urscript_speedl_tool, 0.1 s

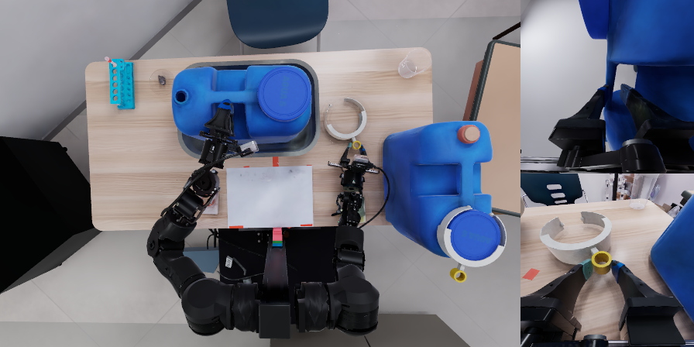R 267 1183 64, 17 36 92, 98 -1 -18, 28. L -112 820 146, 27 3 96, 1 100 -3, 16. Camera 1214, -4 100 -3, 100 4 0

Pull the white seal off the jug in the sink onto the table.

speedl(in_tool([-0.004, 0.004, -0.003, 0.00, 0.00, 0.00]), a=5) # right
rq_move(255) # right
speedl(in_tool([0.000, -0.004, 0.000, 0.00, 0.00, 0.00]), a=5) # left
rq_move(255) # left
